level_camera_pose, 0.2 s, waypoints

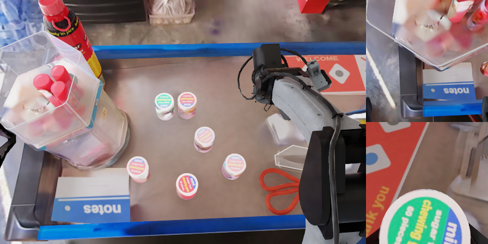R 312 645 356, 70 67 25, 35 -2 -94, 51. L -320 395 150, -1 88 47, 100 1 0, 98. Camera 711, 0 91 41, 100 0 0
R578661339570567525535498406051 L420599287499588547600501500098

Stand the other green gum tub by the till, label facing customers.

R578664339569568524535497407076
